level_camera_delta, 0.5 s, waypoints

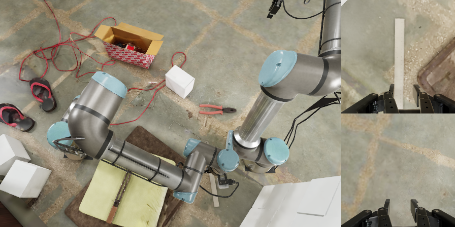R 492 737 829, 0 100 0, -36 0 -93, 42. L 212 1031 121, 1 100 0, -100 1 -10, 38. Camera 1099, 1 93 38, 100 -1 0

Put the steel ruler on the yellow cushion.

R500500500500500500499 L510554500500500500499
